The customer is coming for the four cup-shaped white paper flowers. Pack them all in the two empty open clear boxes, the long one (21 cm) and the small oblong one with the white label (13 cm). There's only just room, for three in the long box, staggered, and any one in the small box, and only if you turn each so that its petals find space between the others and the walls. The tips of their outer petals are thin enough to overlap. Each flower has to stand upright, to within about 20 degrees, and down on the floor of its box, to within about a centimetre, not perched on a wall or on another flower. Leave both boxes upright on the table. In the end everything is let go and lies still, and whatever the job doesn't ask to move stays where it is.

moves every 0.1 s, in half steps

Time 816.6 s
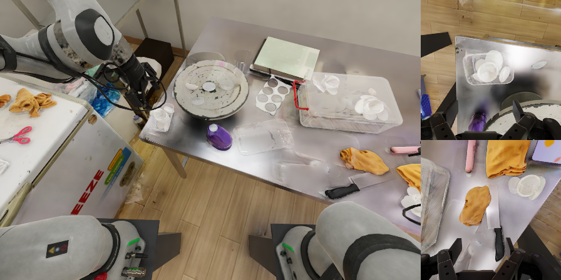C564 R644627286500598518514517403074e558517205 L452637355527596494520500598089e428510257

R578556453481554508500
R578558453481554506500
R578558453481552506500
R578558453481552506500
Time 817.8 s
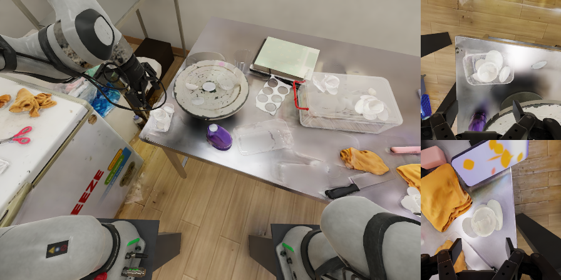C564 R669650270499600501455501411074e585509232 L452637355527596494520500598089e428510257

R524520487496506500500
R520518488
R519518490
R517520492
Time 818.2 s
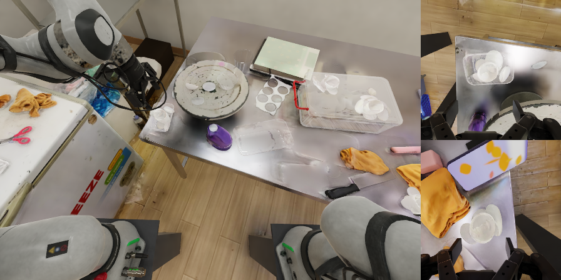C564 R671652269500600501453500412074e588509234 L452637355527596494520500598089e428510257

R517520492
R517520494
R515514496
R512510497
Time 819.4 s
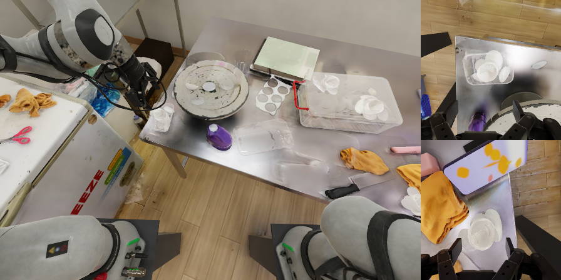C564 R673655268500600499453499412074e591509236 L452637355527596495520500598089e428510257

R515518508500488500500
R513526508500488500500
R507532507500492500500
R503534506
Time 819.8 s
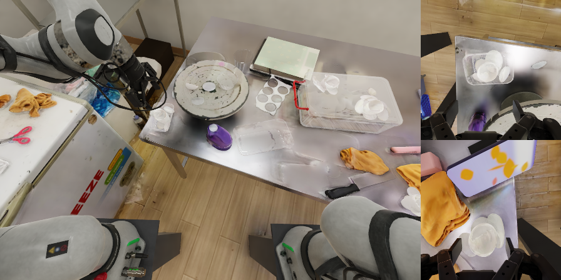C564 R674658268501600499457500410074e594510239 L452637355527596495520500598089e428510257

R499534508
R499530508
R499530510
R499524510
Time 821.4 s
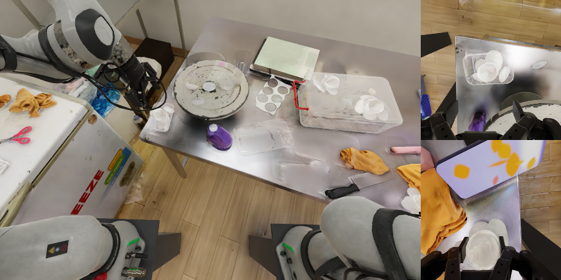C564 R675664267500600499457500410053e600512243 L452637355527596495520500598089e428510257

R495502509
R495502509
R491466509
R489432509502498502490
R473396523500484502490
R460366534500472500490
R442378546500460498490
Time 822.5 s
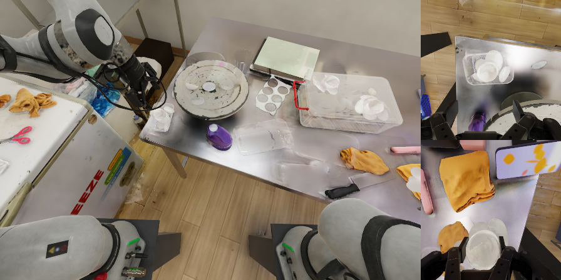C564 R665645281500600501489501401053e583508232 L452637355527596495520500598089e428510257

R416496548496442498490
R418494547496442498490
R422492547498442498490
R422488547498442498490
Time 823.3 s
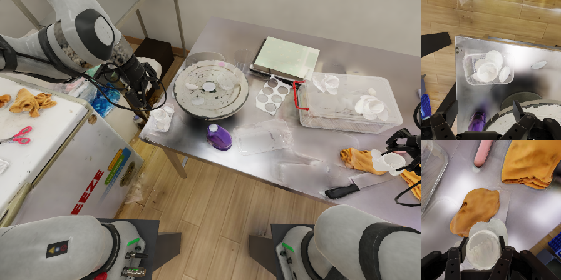C564 R646646300499600500545500411053e580508231 L452637355527596495520500598089e428510257

R415488538500444498490
R413488536500444498490
R411488536500444498490
R409490534500444498490
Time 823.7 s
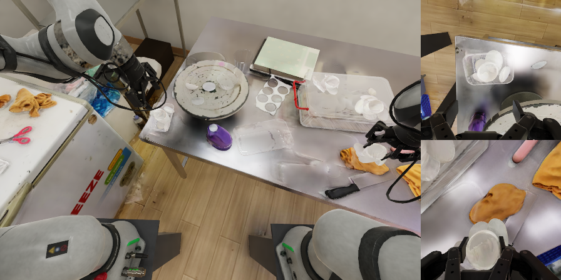C564 R635645308500600500568500427053e579508231 L452637355527596495520500598089e428510257

R408490531500444500490
R408490527500444500490
R408490525500444500490
R407490523502444500490
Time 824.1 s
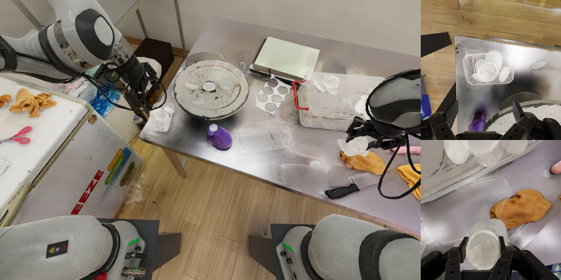C564 R623646315501600499586499449053e579508231 L452637355527596495520500598089e428510257

R405488521502444500490
R403488519502446500490
R401488517502446502490
R402490515502446502490
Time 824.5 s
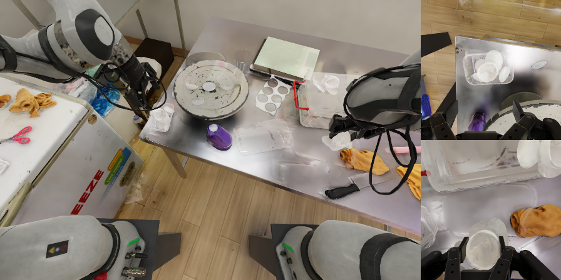C564 R611645321501600500597499475053e579508231 L452637355527596495520500598089e428510257

R402490513502446502490
R402490509500446502490
R402490509500446502490
R404490509500446502490
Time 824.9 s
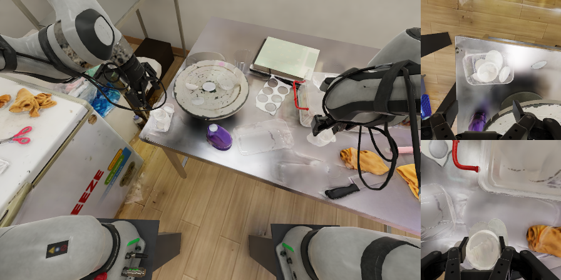C564 R598645325501600500600499504053e578508231 L452637355527596495520500598089e428510257

R406492509500446502490
R404492511500446502490
R404492515500446502490
R430492510500462502490
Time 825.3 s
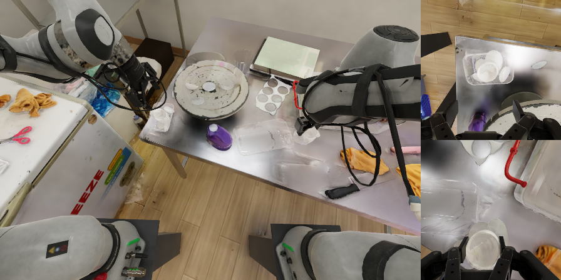C564 R584645327501600501595499531053e578508231 L452637355527596495520500598089e428510257

R436496513500472502490
R442500511500480502490
R442502513498482502490
R444504514498484502490
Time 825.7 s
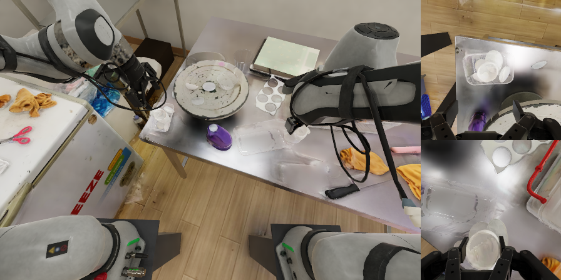C564 R576645329501600501591499541053e578508232 L452637355527596495520500598089e428510257

R452504512498488502490
R462508512498492502490
R469512508
R473512507
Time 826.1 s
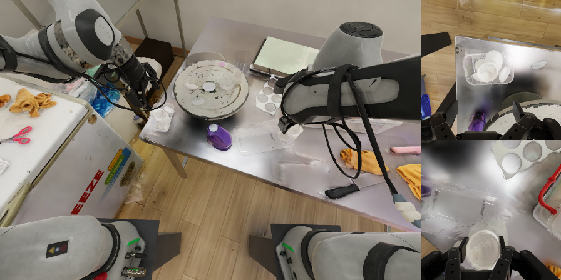C564 R572646330501600500589499545053e577508235 L452637355527596495520500598089e428510257

R475514507
R475512507
R473512507
R475510505
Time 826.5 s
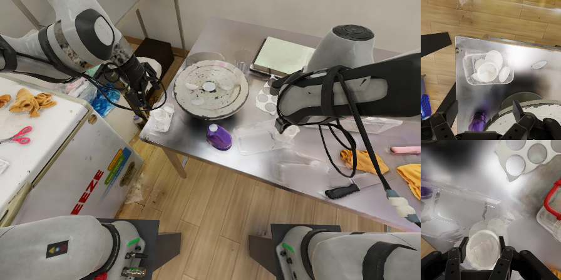C564 R570647331500600500589500546053e577508238 L452637355527596495520500598089e428510257

R479506504
R484504502
R488500501
R488500501
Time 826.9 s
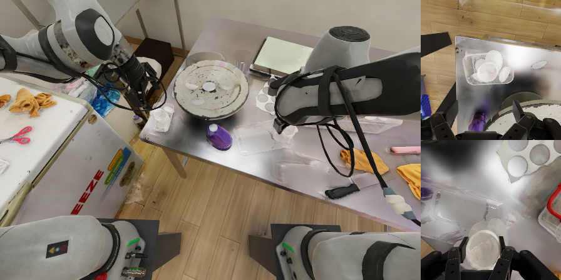C564 R569648331500600500588500547053e577508239 L452637355527596495520500598089e428510257

R488498501
R488498501
R488500501
R488500501
R488500499
R488500499
R488500499
R488500499
R488500499
R490500499
R492500499
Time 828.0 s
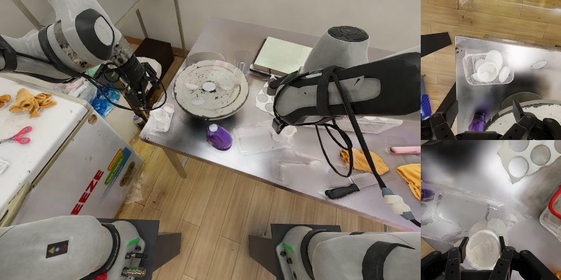C564 R568648331500600500589500546053e577508239 L452637355527596495520500598089e428510257

R496500500
hold
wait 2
R497502508500498500490
R494506515
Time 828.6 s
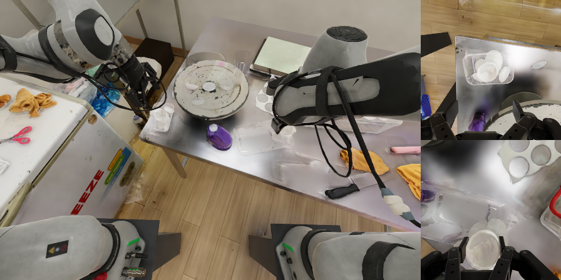C564 R567648331500600500589500545053e576508239 L452637355527596495520500598089e428510257

R494512515
R495520511
R497526508
R500528504
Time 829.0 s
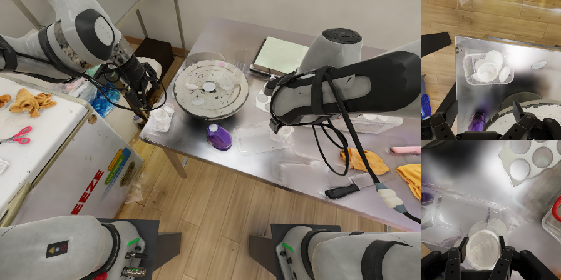C564 R567651333500600500589500546053e576509242 L452637355527596495520500598089e428510257

R500526504
R500524502
R500524502
R500524502
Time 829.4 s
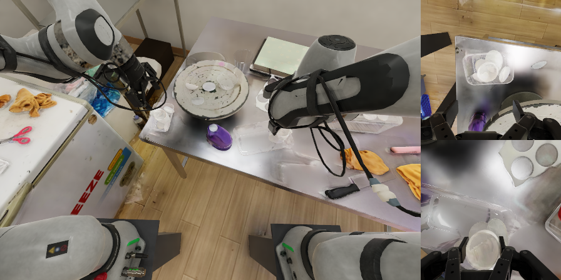C564 R566654333500600500589500546053e576509246 L452637355527596495520500598089e428510257

R500524502
R502524500
R507522495
R513520489
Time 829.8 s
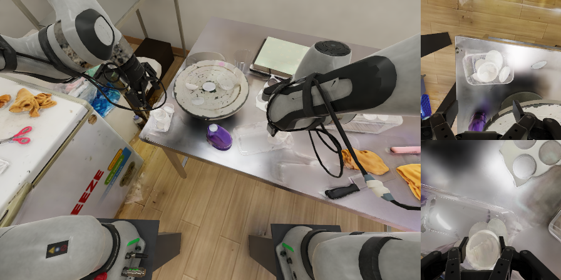C564 R566658333499600500589501545053e576510250 L452637355527596495520500598089e428510257

R520518484
R524516481
R526514481
R526512483
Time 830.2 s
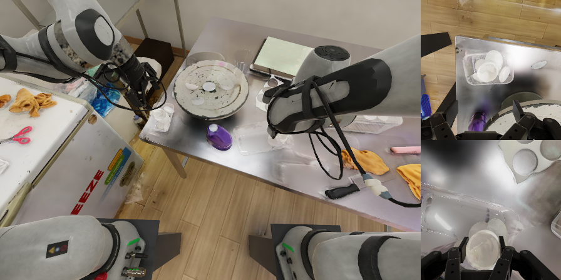C564 R567660332499600499590501545053e576510251 L452637355527596495520500598089e428510257

R522510484
R520512488
R517512490502494498490
R515510490502494498490
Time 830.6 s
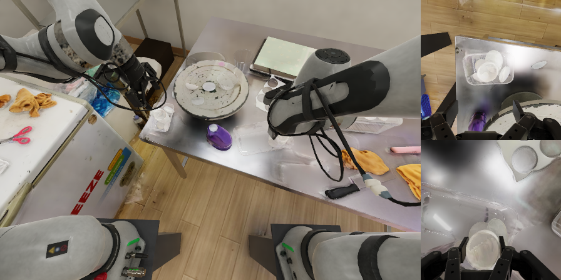C564 R568661332499600500590501544053e576510252 L452637355527596495520500598089e428510257

R515508490502494498514
R516506488500494498509
R516502488500494498509
R515502490500494498500
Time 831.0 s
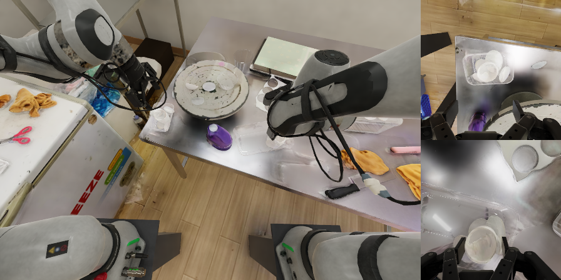C564 R568662332499600500590501544062e576510253 L452637355527596495520500598089e428510257

R515502490500494498500
R515502490500494498500
R515502490500494498500
R515502490500494498500
R515500490500494498500
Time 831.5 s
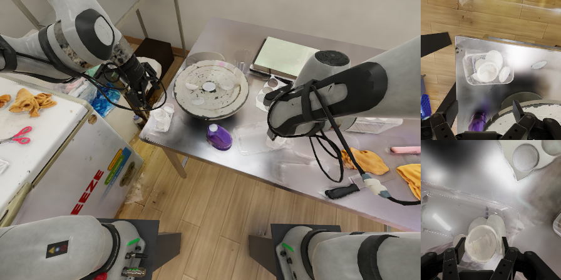C564 R568662331499600500589501545062e576510253 L452637355527596495520500598089e428510257

R515500494
R511498495
R514468504
R519440510
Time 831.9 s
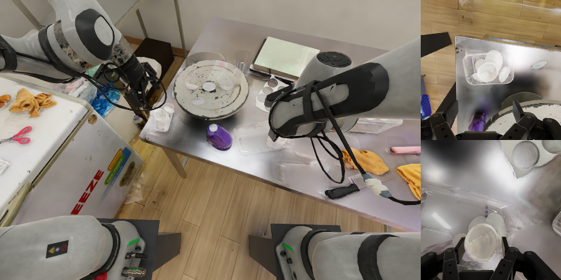C564 R569662331499600499589501546062e577510252 L452637355527596495520500598089e428510257

R544414535502504498514
R568392558502512498514
R580398570502516498513
R580414570500516498500
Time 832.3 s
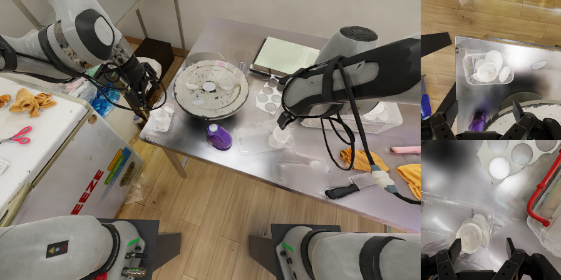C564 R578650339499600501592501540076e578509247 L452637355527596495520500598089e428510257

R575434565498514498500
R551458546496508496500
R549464548496508496500
R552466552494510497500
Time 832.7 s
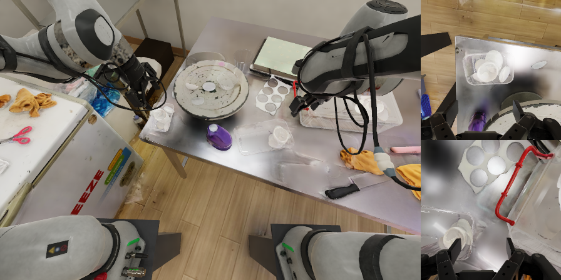C564 R586643346499600503594500534076e579509247 L452637355527596495520500598089e428510257

R563462562494514497500
R554470553494512497500
R556470557494512497500
R555470559494514497500
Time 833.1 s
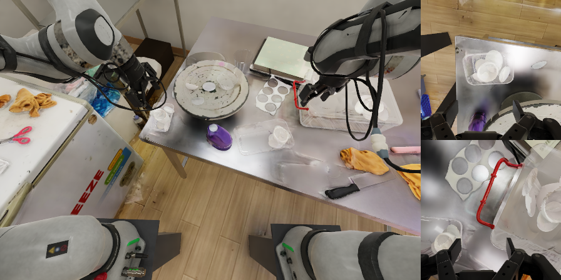C564 R594638353499600502596501528076e581510251 L452637355527596495520500598089e428510257

R561464566494516497500
R548470552494514497500
R550468556494516497500
R552466558494516497500
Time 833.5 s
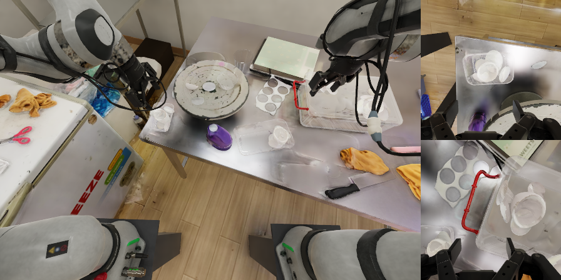C564 R602634360499600502598500522076e582511255 L452637355527596495520500598089e428510257

R557460565496520498500
R546468554496516498500
R544474554496514498500
R541480549494514499500
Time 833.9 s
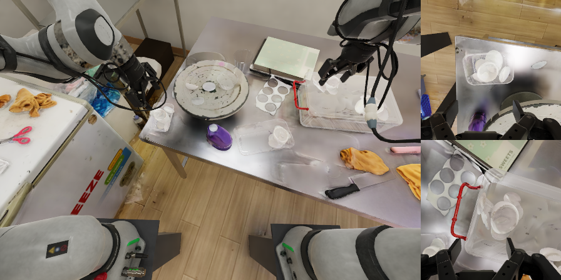C564 R610630367500600503599500516076e584513260 L452637355527596495520500598089e428510257

R539482549494512499500
R535484546494512499500
R528488539496510500500
R516498532496508500500
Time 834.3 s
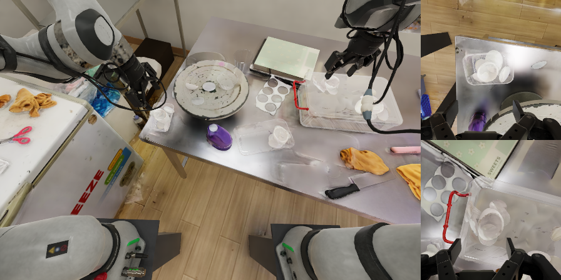C564 R616628373501600502599499513076e585514265 L452637355527596495520500598089e428510257

R509504525496508502500
R504508519496506502500
R504510519496506502500
R504510519498506502500
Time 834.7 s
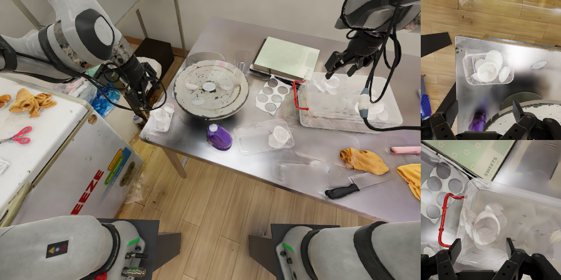C564 R617630374501600501599499512076e586516268 L452637355527596495520500598089e428510257

R504510519498506502500
R502506518
R500500518
R498496518
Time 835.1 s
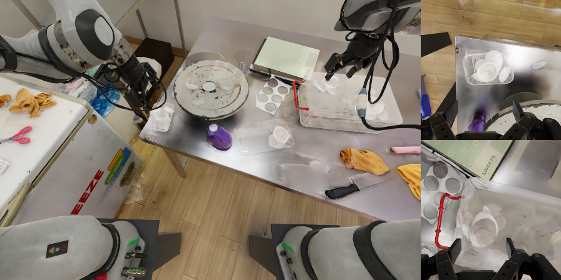C564 R618632374501600500599499511076e586516269 L452637355527596495520500598089e428510257

R496494518
R496494516
R496494516
R494496513
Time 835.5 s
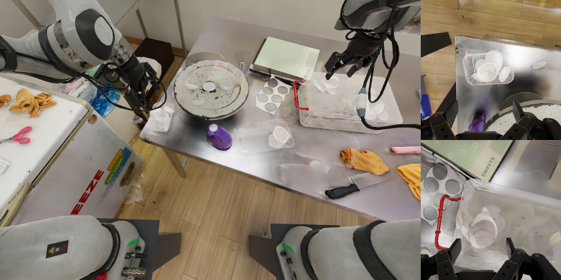C564 R618632375501600500599499511076e586517270 L452637355527596495520500598089e428510257

R495496511
R493496509
R493496509
R493496507
R493496507
R493496507
R493496507
R493496507
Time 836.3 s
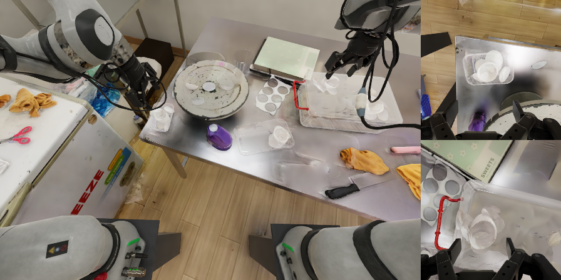C564 R619632376501600501599499511076e586517270 L452637355527596495520500598089e428510257

R493498507
R493498505
R494500501
R494500501
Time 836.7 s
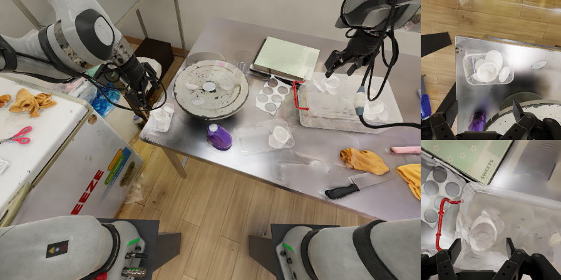C564 R618631376501600501600499509076e586517270 L452637355527596495520500598089e428510257

R494500499
R494500499
R494498499
R494498499
R494498499
R494500499
R494500499
R492508499
R492518499
R492526501
R492530501
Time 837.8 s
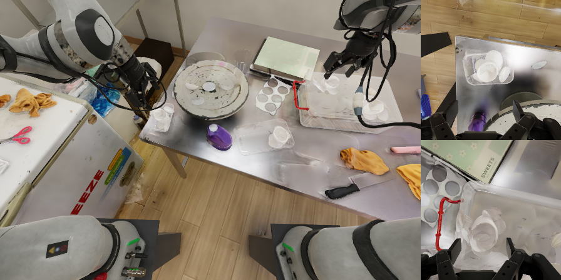C564 R618633376500600499600500509076e587518271 L452637355527596495520500598089e428510257

R494532503
R496532504
R496532504
R494532501
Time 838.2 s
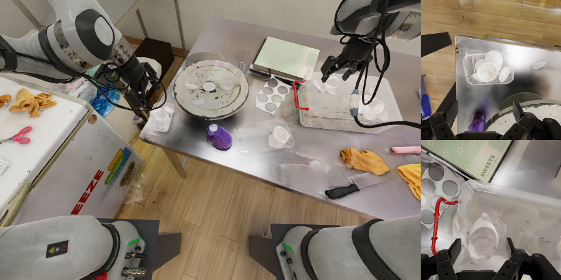C564 R618638377500600499600500509076e587519274 L452637355527596495520500598089e428510257

R494528499
R494524499
R494516497
R494512497
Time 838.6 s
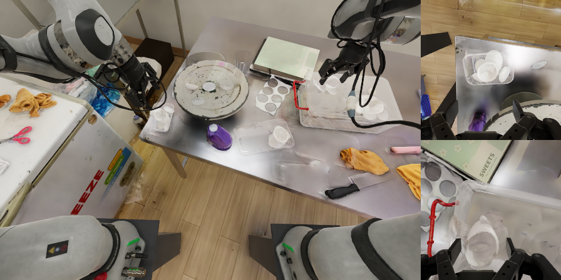C564 R618641377500600499600500509076e587520276 L452637355527596495520500598089e428510257

R493506495504498500460
R493504495504498500460
R493504495504498500460
R495504495504498500460
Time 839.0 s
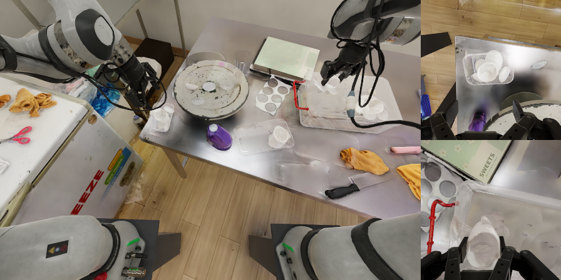C564 R618641377500600499600500509054e587520276 L452637355527596495520500598089e428510257

R495504495504498500460
R495504493504498498460
R495504493502498498460
R495504493
R495504493
R495504493
R495504493
R486476486
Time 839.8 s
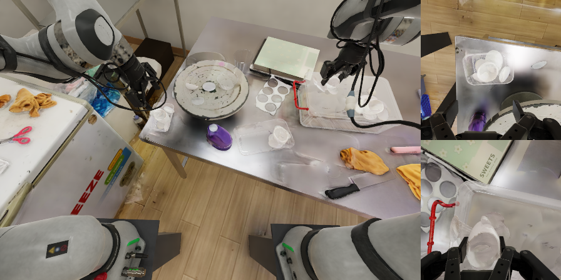C564 R618641377500600499600500509054e587520275 L452637355527596495520500598089e428510257

R477448477502500498490
R454442462502516498490
R434442444502532500490
R429456433500542500490
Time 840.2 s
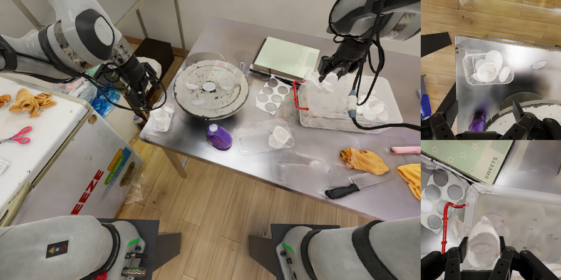C564 R612636376500600500600500499054e585517271 L452637355527596495520500598089e428510257

R434472432500548500490
R443484435498550498490
R451492440498552498490
R454496446500552496490
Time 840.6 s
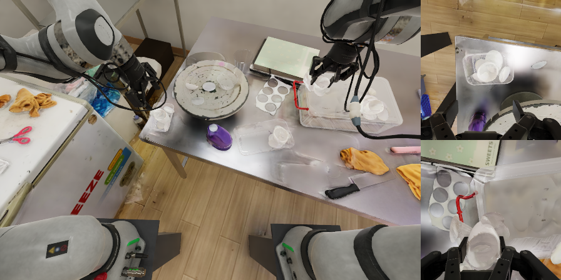C564 R602634369499600499596501472054e583514264 L452637355527596495520500598089e428510257

R455496450502550496490
R455496452502550496490
R454494450502550496490
R454492450502550496490
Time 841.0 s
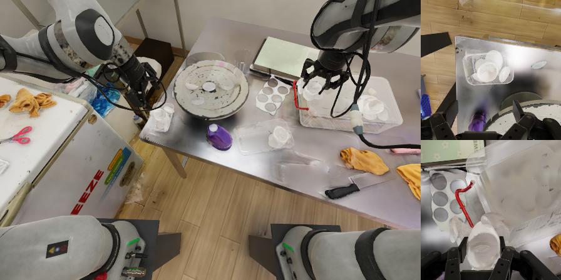C564 R594636364498600499585501447054e581512260 L452637355527596495520500598089e428510257

R455490450502550496490
R455490450503552494490
R455490450503552494490
R455492450503550494490
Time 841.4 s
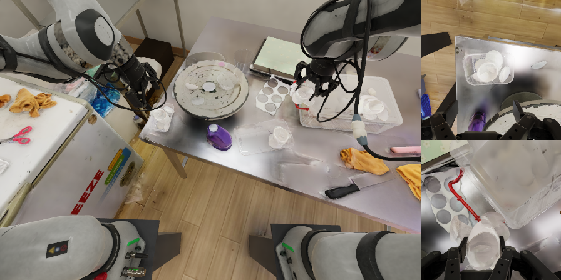C564 R586636359498600498566500425054e580511255 L452637355527596495520500598089e428510257

R457492453503550494490
R459492453503550494490
R461492453503550494490
R461492453503550494490
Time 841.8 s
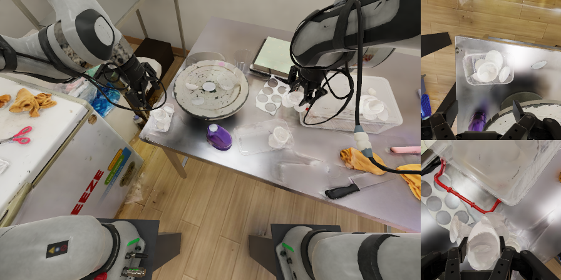C564 R578636354498600498543499410054e578510251 L452637355527596495520500598089e428510257

R459492453503550494490
R459494453505550495490
R459494453505550495490
R459494453505550495490
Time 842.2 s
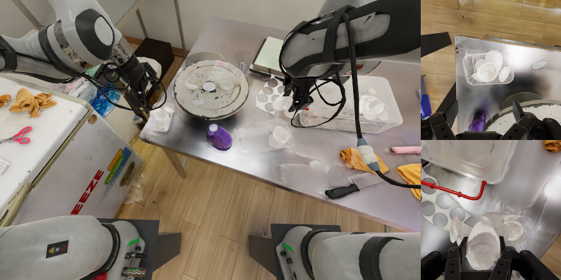C564 R571637349499600498517498402054e577509247 L452637355527596495520500598089e428510257

R459492453504552496490
R459492455504552496490
R457492455504552496490
R457494455504552498490
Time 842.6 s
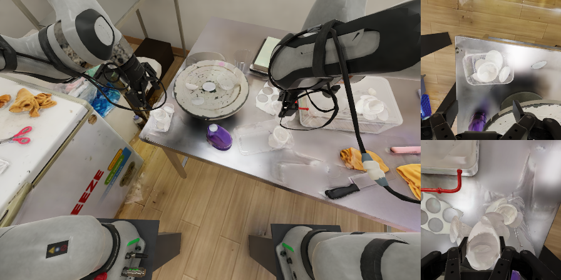C564 R563638344500600498489498401054e576509244 L452637355527596495520500598089e428510257

R455494454504552498490
R455500456504552498490
R455504456504552500490
R457514459504548500490
